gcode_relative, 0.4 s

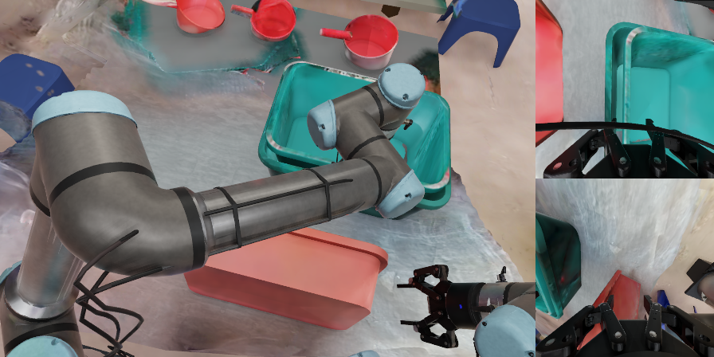R 286 -276 196, 14 48 -87, -92 -26 -29, 63. L 593 -137 218, 23 0 -97, 97 1 23, 62. Camera -6 1 956, 55 6 -84, 24 -97 9

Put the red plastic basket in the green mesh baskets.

T1 G91 G1 X0.0 Y0.0 Z0.0 A0.0 B0.0 C0.0 S62.1
T2 G91 G1 X-57.7 Y104.5 Z14.1 A6.0 B13.9 C22.4 S62.0
